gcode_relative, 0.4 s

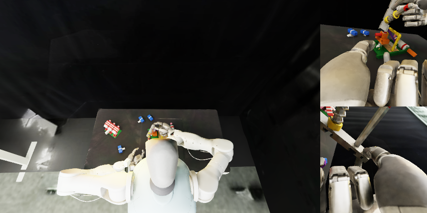R 453 52 219, 11 99 1, -74 7 67, 8, tips -32 -89 196, -31 -105 199, -18 -76 102, 2 -77 94, 20 -85 82. L 292 154 140, 91 -37 20, -23 -83 -50, 30, tips -47 80 196, -46 118 196, -20 77 100, 0 79 94, 18 86 83. Camera -91 25 1366, 54 -2 -84, -2 -100 1

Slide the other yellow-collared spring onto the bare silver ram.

T1 G91 G1 X50.4 Y-24.6 Z16.8 A4.1 B18.9 C-14.5 S0.0
T2 G91 G1 X-27.3 Y52.7 Z-31.4 A-2.5 B31.1 C7.3 S33.1
